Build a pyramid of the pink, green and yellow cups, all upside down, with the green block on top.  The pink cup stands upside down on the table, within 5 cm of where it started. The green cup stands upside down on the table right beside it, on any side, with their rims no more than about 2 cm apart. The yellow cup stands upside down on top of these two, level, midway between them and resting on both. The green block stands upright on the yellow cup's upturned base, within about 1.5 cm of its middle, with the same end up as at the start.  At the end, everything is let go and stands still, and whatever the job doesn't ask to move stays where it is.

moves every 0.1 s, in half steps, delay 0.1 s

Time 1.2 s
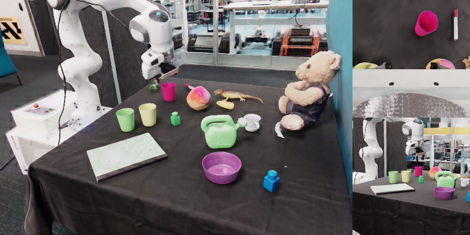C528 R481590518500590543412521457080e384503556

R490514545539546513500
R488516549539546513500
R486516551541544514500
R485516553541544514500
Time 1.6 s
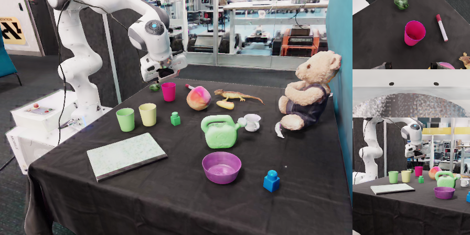C528 R481594525507581558404521481080e385503556

R485514553541544512500
R485514553541544512500
R483514555543544512500
R483514557543542512500
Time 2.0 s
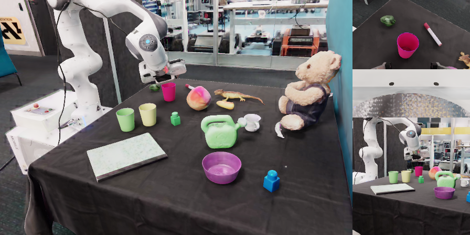C528 R480598533516569571402518505080e385503555

R483514557543542510500
R483514557541540510500
R484512551538538507500
R484508541532532507500
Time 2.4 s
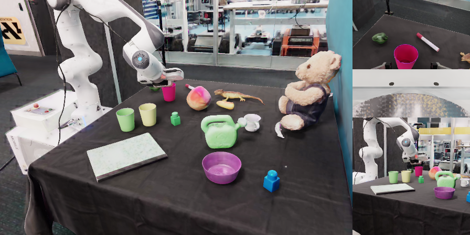C528 R479602541527554580404510526080e385503555

R487506533526526506500
R490504525520522504500
R492502521516518503500
R494502520514516503500
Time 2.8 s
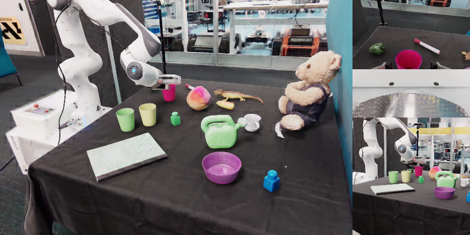C528 R478605546534546582407504536080e384503555

R494502518512514503500
R497502516512514503500
R497504516512512503500
R499502514510512501500
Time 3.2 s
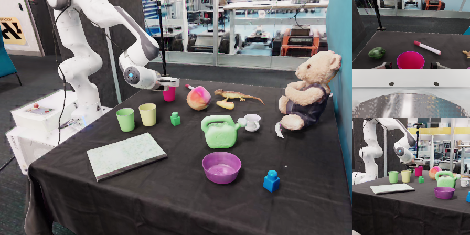C528 R477607548538542583409501541080e385503555

R499500510508508501500
R501498506504506500500
R502496502
R504494502
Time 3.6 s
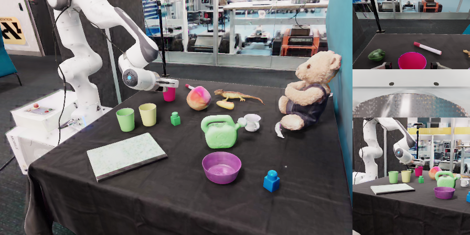C528 R476607549539540583409500542080e385503555

R504494502
R504494502
R502496500
hold
hold
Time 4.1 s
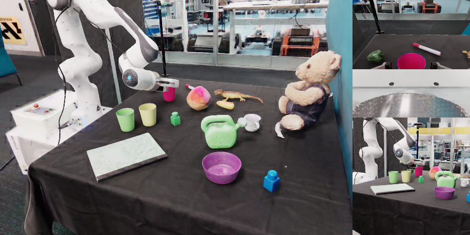C528 R477607549540539583410500543080e385503555

hold
hold
R498496502
R498496502
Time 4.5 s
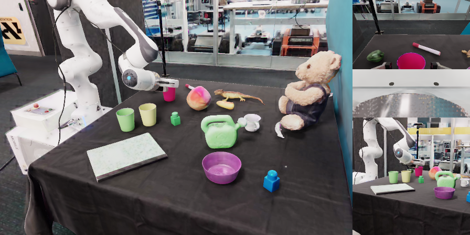C528 R477607549540539583410500544080e384503555

hold
hold
hold
hold
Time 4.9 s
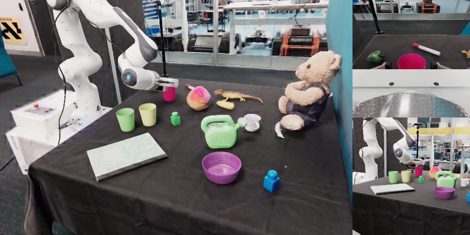C528 R477606549541539582410500544080e384503556

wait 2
R504532502
R505560506
R507566507
R514568519
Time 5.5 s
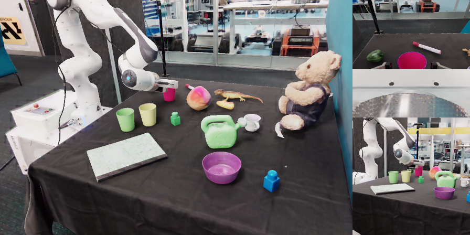C528 R476610550541540582411498545080e386503555

R521562530
R525550534
R525538534
R522528526498496496500
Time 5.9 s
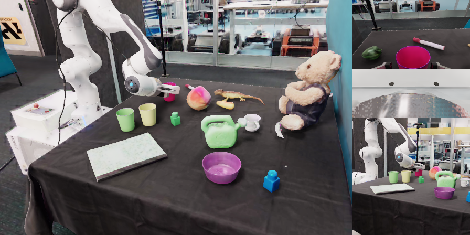C528 R478617554541540582411497545080e391505554

R518522520498496496500
R515518509499496494500
R514514505499498494500
R512514501499498494500
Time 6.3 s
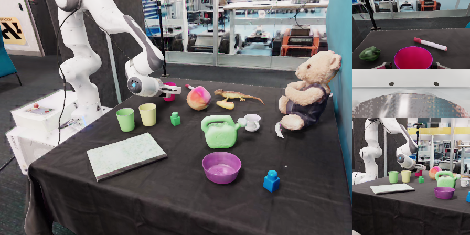C528 R479618557541540582411497545080e393505554

R512512501498496496500
R510514501498496496495
R510514501498496496495
R510512501498496496495
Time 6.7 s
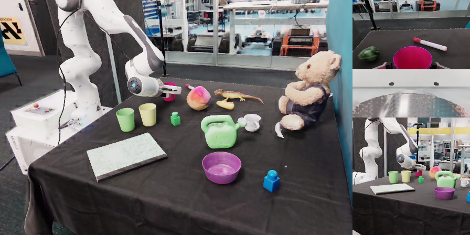C528 R480618557541540582411498545075e393505554

R508508499498498498495
R506504497500500498495
R505500494500500498495
R500498496500500500495
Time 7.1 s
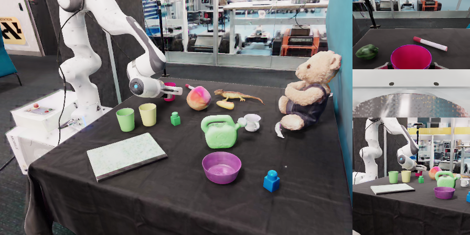C528 R481620557540540582410500544070e395506553

R498498498500500500495
R496498500502500500495
R496474500502500500508
R496448500
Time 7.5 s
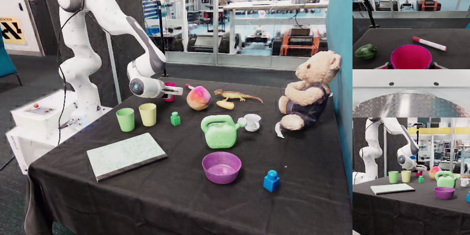C528 R481620557541540582410500544070e394506554

R496408502
R494374503
R489390507
R485420507
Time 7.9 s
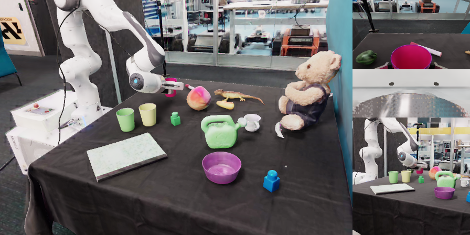C528 R483609556542539582411502545070e389504555

R481456508
R477480510503498506500
R477492510503498506500
R477492510503498506500
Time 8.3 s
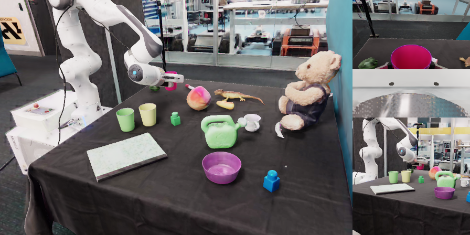C528 R483605556542539582411502545070e384503557

R481488508
R488486505
R494488503
R498494502
